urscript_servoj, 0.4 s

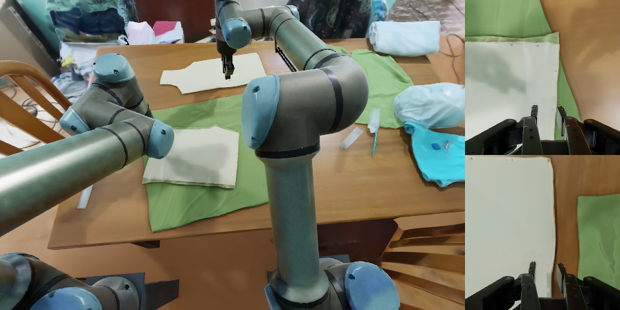R joints 98 -39 54 -105 -90 -90, 783 -63 68, 0 -1 -100, -99 -15 0, 32. L joints 63 -82 120 -129 -90 -18, 474 211 76, 0 0 -100, 15 99 0, 29. Camera 63 -6 749, 45 -7 -89, -8 -100 3
servoj([1.7129, -0.6841, 0.9345, -1.8301, -1.5774, -1.5736]) # right
rq_move(162) # right
servoj([1.1018, -1.4335, 2.1015, -2.2509, -1.5766, -0.3135]) # left
rq_move(172) # left

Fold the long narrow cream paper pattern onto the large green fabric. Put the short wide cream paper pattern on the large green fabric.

servoj([1.7369, -0.6741, 1.0386, -1.9489, -1.5699, -1.5398]) # right
rq_move(161) # right
servoj([1.1320, -1.3462, 2.1463, -2.3818, -1.5867, -0.2734]) # left
